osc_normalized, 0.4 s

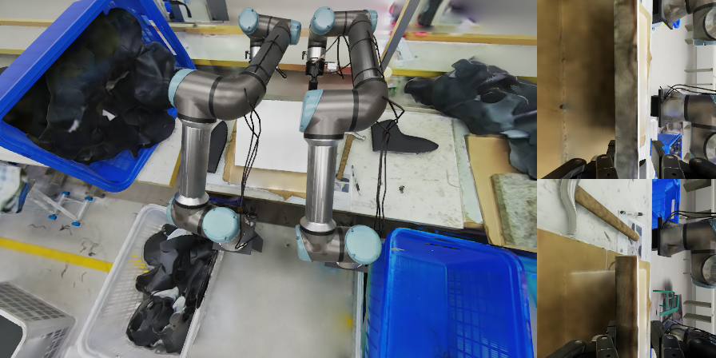R 552 -28 159, -83 -1 -56, -56 0 83, 39. L 544 210 156, -83 0 -56, -56 0 83, 39. Camera -93 -3 981, 33 12 -94, 14 -99 -8

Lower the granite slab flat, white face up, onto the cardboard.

[0.032, 0.001, -0.181, 0.000, 0.000, 0.000, 0.12, 0.032, 0.001, -0.181, 0.000, 0.000, 0.000, 0.13]
